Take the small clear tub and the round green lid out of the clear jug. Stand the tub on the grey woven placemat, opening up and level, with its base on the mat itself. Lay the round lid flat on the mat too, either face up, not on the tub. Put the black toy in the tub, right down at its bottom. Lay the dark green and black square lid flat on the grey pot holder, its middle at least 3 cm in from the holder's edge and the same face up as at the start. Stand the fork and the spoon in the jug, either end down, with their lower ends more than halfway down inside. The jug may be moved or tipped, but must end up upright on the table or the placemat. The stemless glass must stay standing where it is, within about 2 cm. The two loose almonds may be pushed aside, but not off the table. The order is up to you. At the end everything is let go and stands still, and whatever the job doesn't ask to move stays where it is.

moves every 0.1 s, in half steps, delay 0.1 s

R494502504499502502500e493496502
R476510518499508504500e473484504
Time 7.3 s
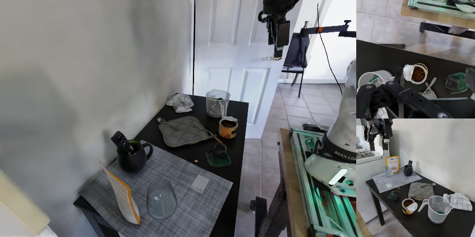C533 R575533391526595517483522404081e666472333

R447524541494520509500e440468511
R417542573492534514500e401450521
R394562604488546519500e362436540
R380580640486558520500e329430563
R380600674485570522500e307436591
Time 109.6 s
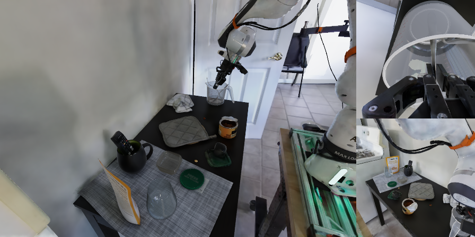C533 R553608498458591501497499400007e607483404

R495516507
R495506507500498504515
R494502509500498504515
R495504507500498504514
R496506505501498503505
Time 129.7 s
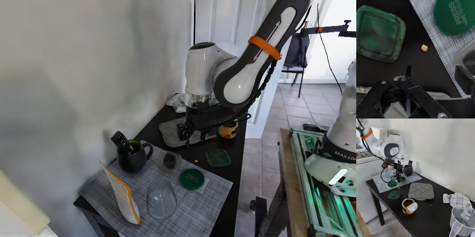C533 R514611374497600500407497463058e598465359

R598526509498588499500e536486491
R590522507500582500500e534488490
R580518506502574501500e532490489
R568514503502564501500e528490489
R553510502502552501500e523492490
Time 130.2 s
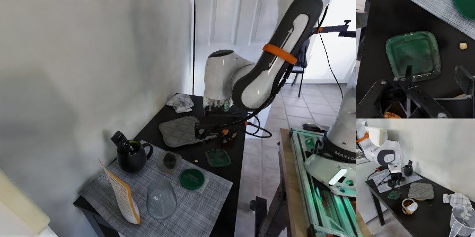C533 R531617376501600499401501513058e603464359

R534504501503538503500e519494490
R517500500502524505500e514496491
R507498498502514505500
R501496498502508505500
R498496499504506506500
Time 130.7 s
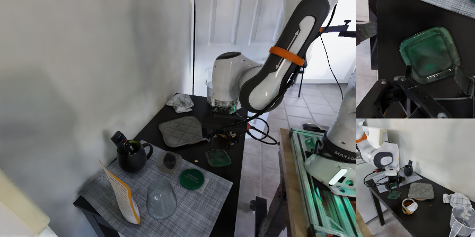C533 R537619377502600499405503530058e605463358

R498496499502506505500
R499498497502504505500
hold
hold
hold
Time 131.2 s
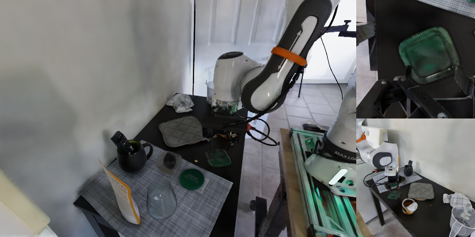C533 R537618377501600499405501532058e605463357

hold
hold
hold
hold
R498522499500500500485
R498540499500500500485
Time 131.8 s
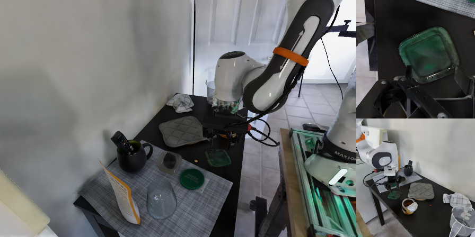C533 R537618377500600500405500532057e605463357

R498548499500500500488
R500556500
R499556504
R496552505
R494546504
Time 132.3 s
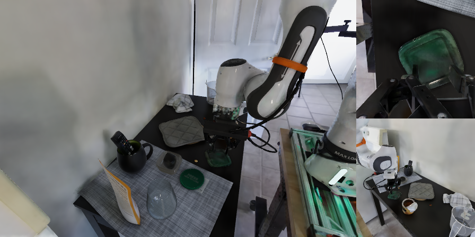C533 R538624376499600500406499533043e601465361

R490540503
R490536503
R490536504
R490536504
R490532504
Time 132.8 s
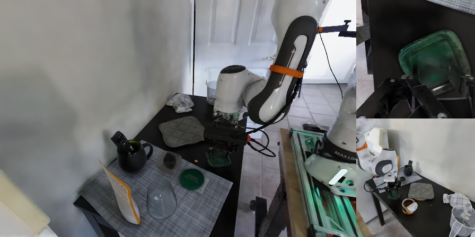C533 R538628376499600500406499533043e596467364

R490526504
R490520504
R491516505
R491514505
R494514504
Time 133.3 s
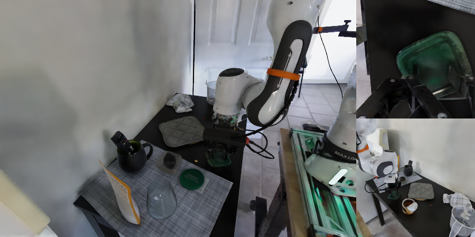C533 R537630376499600500406499533043e594468365

R495510502
R497506501
hold
hold
hold
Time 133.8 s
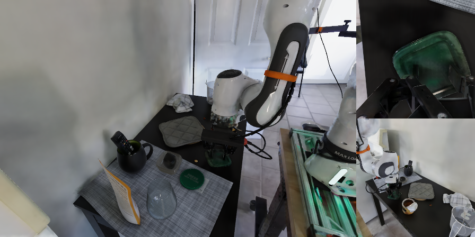C533 R536632377499600500405499532043e592469366

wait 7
R513498494
R524494488
R534490484
R546488477
R556488473
R561488470
R563488471
R563488471
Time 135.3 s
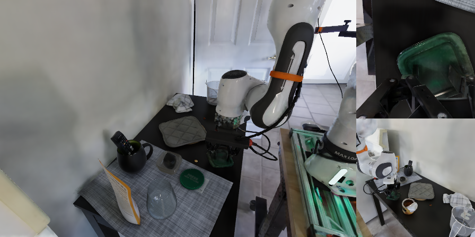C533 R540631375499600500405499532043e593468365

R563488471
R563488471
R560488474
R556488477
R550488481
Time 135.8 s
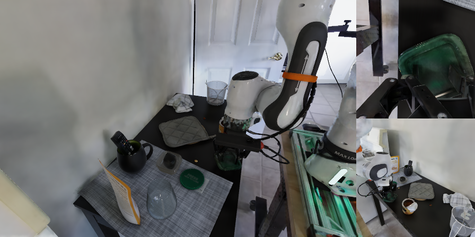C533 R547631370499600499405500532043e596467363

R539488488
R537490489
R536490491
R537492489
R539492488
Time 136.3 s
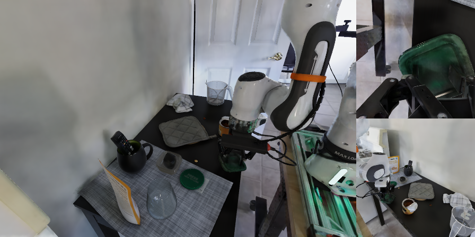C533 R551631369499600499405500532043e597466362

R537492489
R532492489
R530492490
R526492493
R524492492
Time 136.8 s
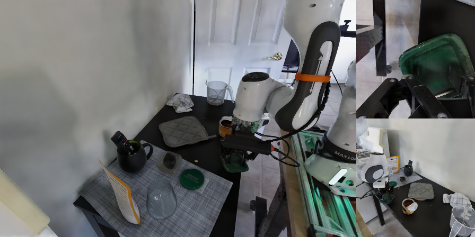C533 R553631368499600500405499532043e598466362

R524492494
R524492494
R524492494
R521492495
R514492497
R504494500
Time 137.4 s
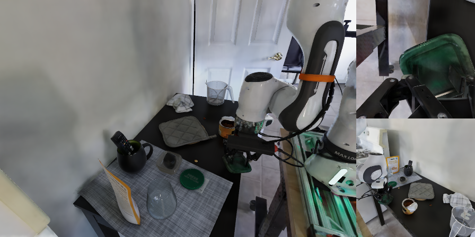C533 R556631367500600499405500532043e599465361

R494494504
R487494506
R485494505
R488496504
R490498504
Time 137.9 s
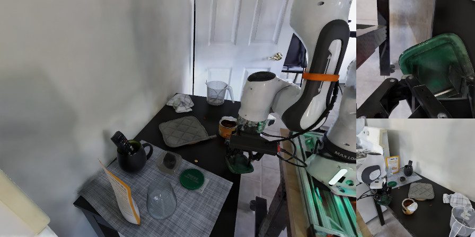C533 R557631367500600500405500533043e600465361

R492500503
R495502502
hold
hold
R503504499
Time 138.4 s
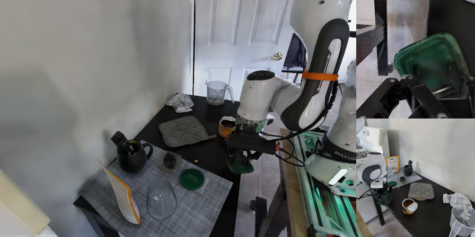C533 R556630367499600500405499533043e601465360

R503504499
R503504499
R503504499
hold
hold
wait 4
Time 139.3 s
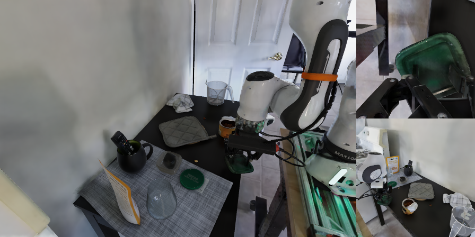C533 R556631367500600500405500532043e601465360

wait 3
R499466497508492497500
R497434497515486495500
R494420493524474492500
R493412491531468493500
R500430489530462490494
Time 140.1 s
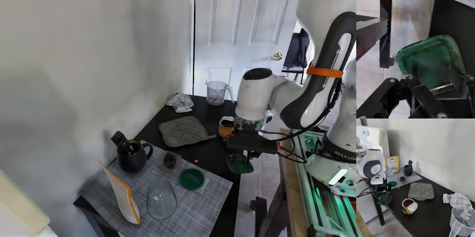C533 R555626366504600506403503524043e606463356

R507452488527458485494
R511472487523456481500
R511486483520454478500
R510494480517454474500
R508498480513452473500
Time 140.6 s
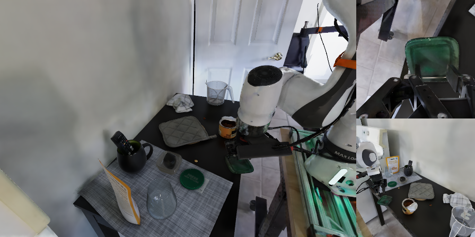C533 R556619363511597523401511500037e615461349

R507502477512450470500
R505506476512450470500
R506508474512450468500
R507510472511450468500
R507510472511450468500
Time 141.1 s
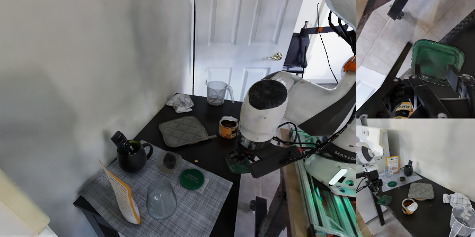C533 R558618359518591537408528474037e612461348

R507510472511450466500
R507510472511450466500
R507510472511450466500
R507510471510450465500
R509510471510452465500
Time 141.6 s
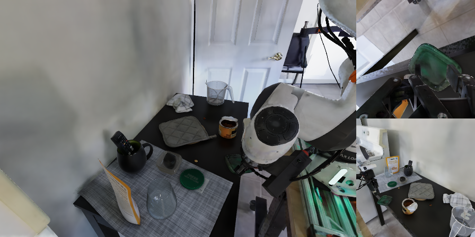C533 R559619355520583551426547453037e604463346

R509510471511452466500
R509510471511452466500
R509510471512450464500
R509510471512450464500
R509510471512450464500
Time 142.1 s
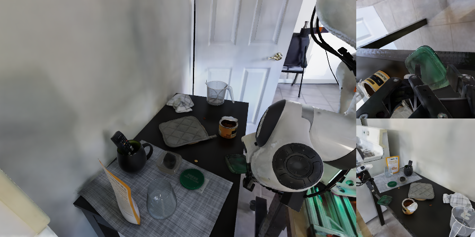C533 R559619351517575564451563440037e596466344

R512510470512452464500
R511512472515454463500
R511514472517456464500
R508528480528466466500
R506540485537478472500
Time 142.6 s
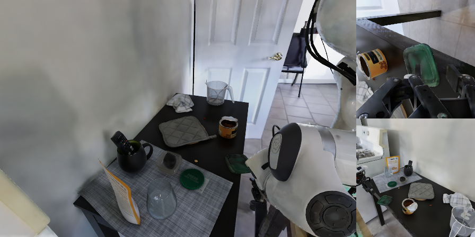C533 R560620347509564576481576438037e587471340

R502556490546490475500
R500568494550498481500
R501576498554502483500
R504580501555504485500
R507564514541504488500
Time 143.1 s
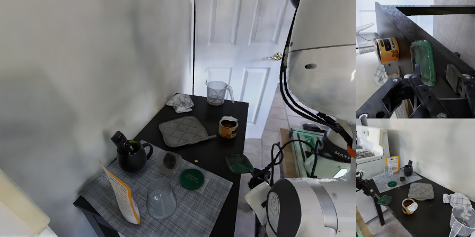C533 R559626347508538592493592462037e569488330

R510546523526504489500
R510524534512504492500
R513514544503506497500
R517516554
R500500500500500500500
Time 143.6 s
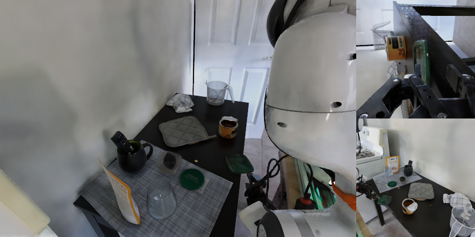C533 R558630349509524597497597476037e561501324

R500500500
R504502489
R508502490
R512502492
R511502494
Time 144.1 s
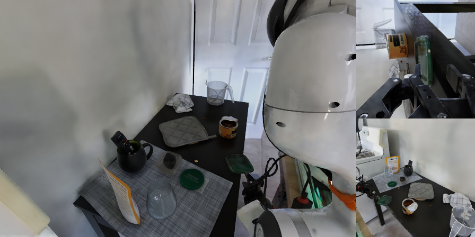C533 R556630350508523597496597477037e561501323

R511502494
R511502494
R512502496
R512502498
R510500502
R507500503
R506502502
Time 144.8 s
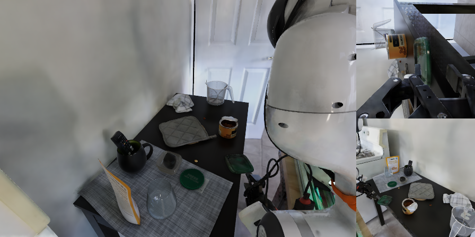C533 R558630349508523597497597477037e561501323

hold
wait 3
R504504510e499500504
R516512526500504500500e493504512
R524516533500506500500e490506515
R521516530e492506514
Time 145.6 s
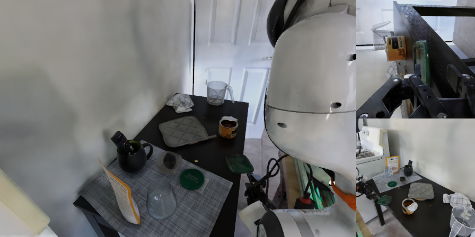C533 R559630350509524597499597476037e561501324

R515514523
R507512514
R504512510
R504510510
R504510510
R504510510
R504510510
R504510510
R504510510
R504510510
R504510510
R504510510
R504510510
R503508514492504503500
R503504520483506500500
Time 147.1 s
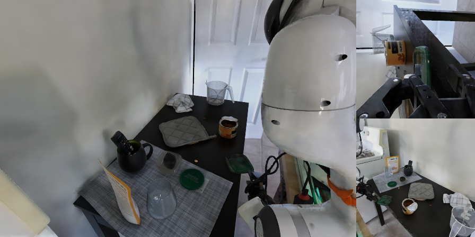C533 R561631352512524596500597476037e560501326

R503504529485506500500
R499496534489502500500
R495492535
R493492534497494503500
R490494526499494502500
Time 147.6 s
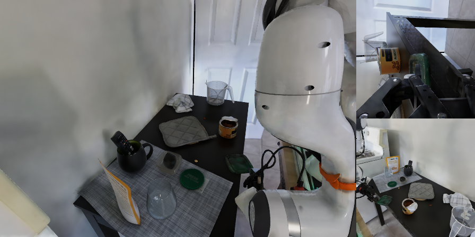C533 R563632356517530594499595470037e560498330

R488494525499494502500
R486494525499494504500
R486496525499494504500
R485494526499494504500
R485494526499494504500
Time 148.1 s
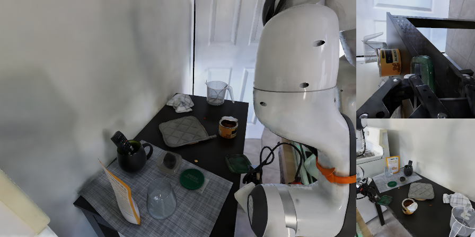C533 R563632359517530594499595470037e560498332

R485494528499494504500
R485494522499494504500
R485494516499494504500
R486492509499494502500
R486492507499492502500
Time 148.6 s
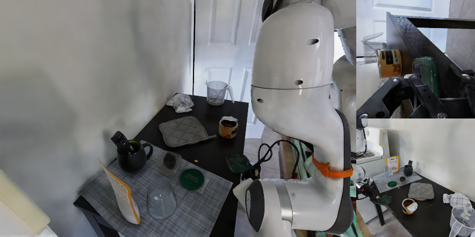C533 R563632362517530594499595469037e560497333

R489494506499494502500
R493496506
R497498503
hold
hold
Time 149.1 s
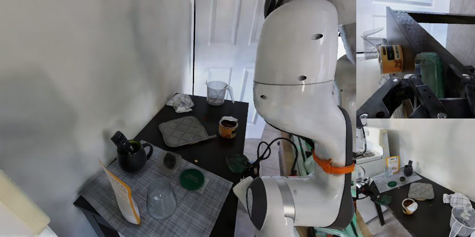C533 R561631363514531594499595469037e561496333

hold
hold
R500502500500500500462
R500502500500500500462
R500502500500500500465
R500502500500500500475
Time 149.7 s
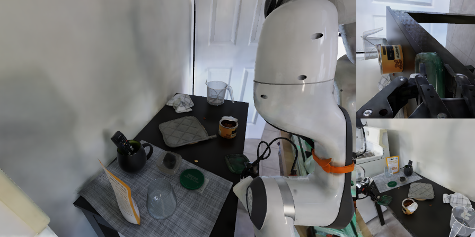C533 R561631363514531594499595469019e561495333

R500502500500500500485
R501502498500500500490
R501504498500500500491
R501504498500500500491
R501504498
R501504498
R501504498
R501504498
R501488498
R501472498
R496438499
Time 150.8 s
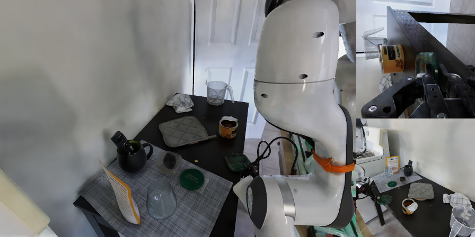C533 R561631364514531594499595469009e562494334

R494406500
R490374503
R491346507
R497372507
R506406507
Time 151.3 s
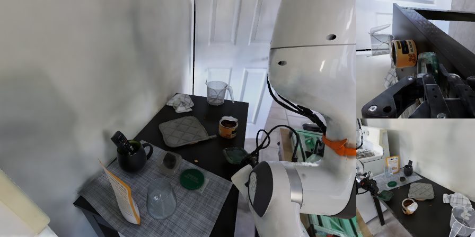C533 R558619363513532594499595467008e569485336

R515442506
R519464505505504498492
R518476503505504498492
R515480500505504498492
R511480500
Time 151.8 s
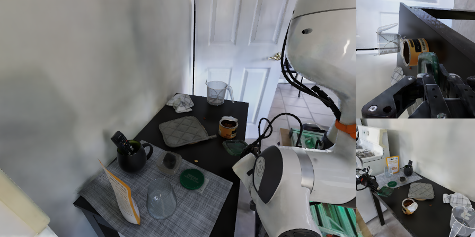C533 R558611364513532594499595468008e577478337

R505482498
R503488499
R500494500
hold
hold
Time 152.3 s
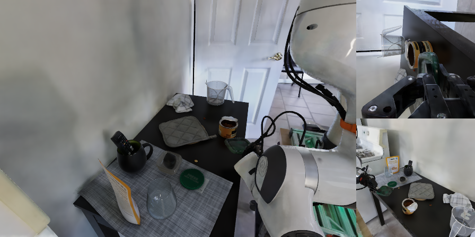C533 R559609364514531594499595469008e578477337

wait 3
R481488521
R463474539498498499492
R445460558
R450464551
R445470558496490500492
R439478562492482499492
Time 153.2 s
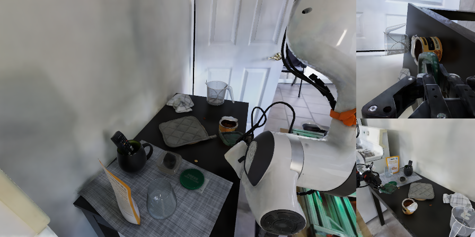C533 R554604371515531594500595469008e581475341

R432484570491478496492
R448492555490482498492
R447496557488480497492
R440500558486476497492
R430502567484470496492
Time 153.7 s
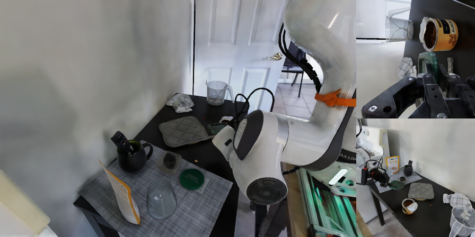C533 R544600381508533594505594466008e586471345

R446502554488476497492
R448502555489478496492
R442502554487476495492
R433502562485472494492
R446502550486476497492
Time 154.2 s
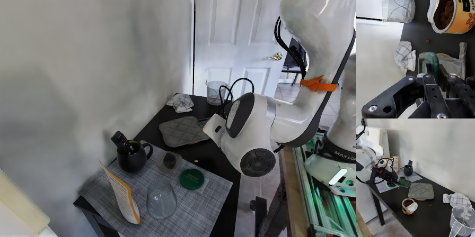C533 R534600392497539592513592462008e590468349

R447510552488478497492
R445518553489478496492
R435526560489478496492
R447524548491484496492
R443538546493488497492
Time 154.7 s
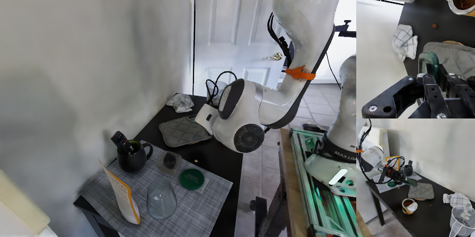C533 R525600403488544589519589459008e592467354

R439556545493490497492
R431572550493490497492
R443570542494492498492
R448576540494494498492
R453576533496496500492
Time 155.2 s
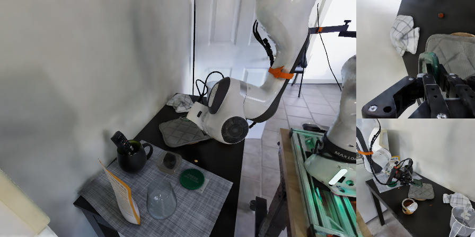C533 R518604412485545588522588459008e587471358

R452574528495496502492
R456570525495498502492
R461564523495498502492
R467554517495498502492
R474550511496496505492
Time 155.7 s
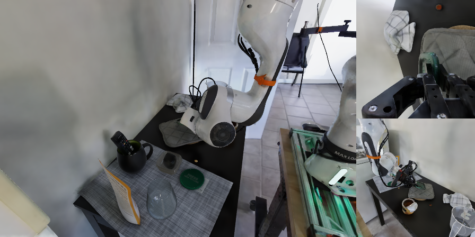C533 R513612417485546588524588458008e579476362

R478548506496496505492
R481546505496496505492
R483546504497496503492
R483546504497496503492
R485544505497498503492
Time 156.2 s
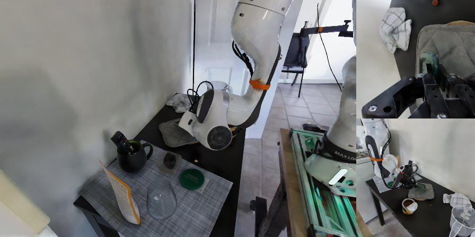C533 R512616418485546588524588458008e575479363

R485538505496498505492
R485532505496498505492
R486526503496496505492
R486524503497496503492
R488524504
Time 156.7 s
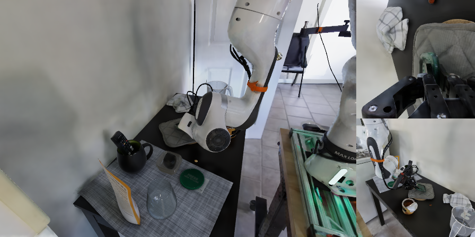C533 R511618418485546587524588458008e574481363

R488524502
R490522503
R493518502
R494510500
R496502499
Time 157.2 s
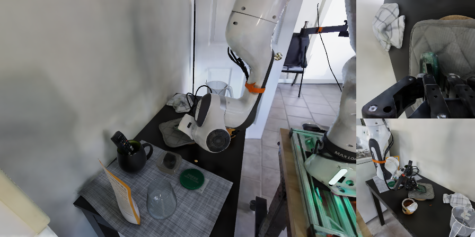C533 R510621419483547587523587457008e572482364

R500498496
R501498496
R501498496
R501498496
R501498496
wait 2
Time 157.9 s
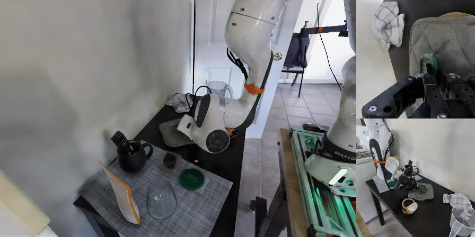C533 R510621418483547587523587457008e572482364

hold
R504500500
R504498500500502500514
R504498500500502500511
R504498500500502500511
R504498501
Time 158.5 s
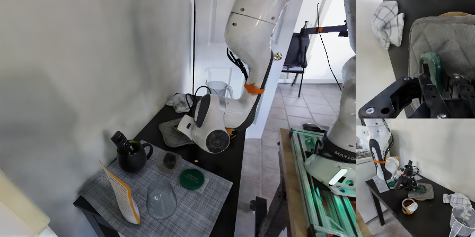C533 R510621418483547586523587457017e572482364

R504496501
R504496501
R518492492
R533490481
R546474471
R553458465
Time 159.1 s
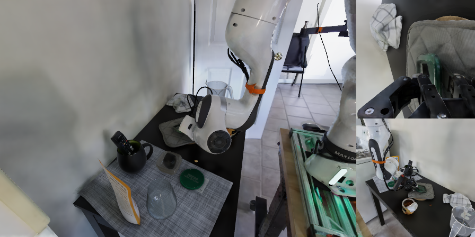C533 R512622417484548586523587456018e573481363

R553420465
R549390468
R539364477503498503540
R530350484504498501540
R521384489503496499540
